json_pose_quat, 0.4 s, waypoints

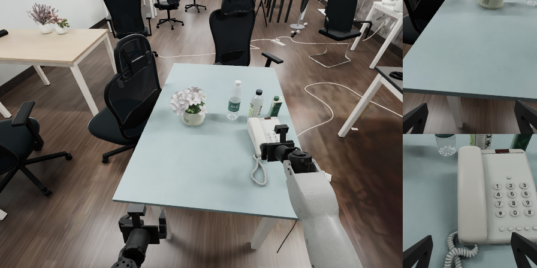R 715 -224 118, 84 10 -53, 12 -99 0, 79. L 439 232 100, 92 -3 -39, -2 -100 3, 89. Base. Camera 159 61 734, 71 0 -70, 0 -100 0
{"right": {"position": [0.715, -0.224, 0.118], "rotation": [0.027, -0.872, -0.051, -0.485], "gripper": 0.079}, "left": {"position": [0.439, 0.232, 0.100], "rotation": [0.017, 0.834, -0.002, 0.551], "gripper": 0.089}, "base": [0.000, 0.000, 0.000]}

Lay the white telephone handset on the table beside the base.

{"right": {"position": [0.782, -0.219, 0.116], "gripper": 0.078}}
